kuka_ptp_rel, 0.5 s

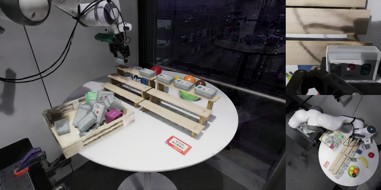R joints 8 44 20 -68 -17 118 25, 743 274 168, 14 4 -99, -7 100 3, 77. Camera 200 -490 453, 60 64 -49, 73 -69 -1

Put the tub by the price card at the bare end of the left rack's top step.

PTP_REL {A1 -0.38, A2 -0.33, A3 0.08, A4 -1.70, A5 -0.09, A6 1.30, A7 0.18}
GRIP(37.2)
